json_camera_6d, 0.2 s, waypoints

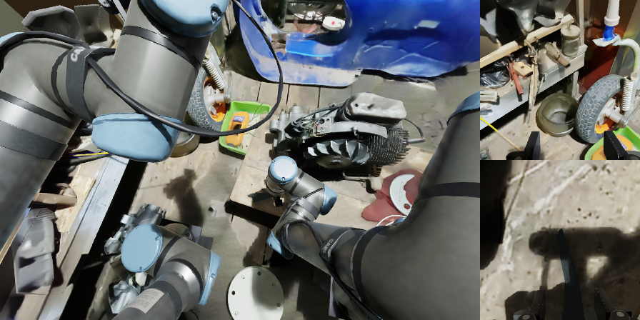R 142 135 829, 11 37 92, 12 92 -38, 48. L -169 -208 436, -41 -23 88, 75 -64 18, 62. Camera 850, -11 -38 -92
{"right": {"position": [0.142, 0.135, 0.829], "rotation": [0.987, -0.148, -0.053, 0.118, 0.919, -0.377], "gripper": 0.048}, "left": {"position": [-0.169, -0.208, 0.436], "rotation": [-0.521, -0.736, -0.432, 0.749, -0.637, 0.183], "gripper": 0.062}}

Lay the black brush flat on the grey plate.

{"right": {"position": [0.144, 0.137, 0.832], "rotation": [0.987, -0.152, -0.055, 0.120, 0.918, -0.378], "gripper": 0.048}, "left": {"position": [-0.169, -0.208, 0.435], "rotation": [-0.522, -0.737, -0.430, 0.751, -0.636, 0.180], "gripper": 0.062}}
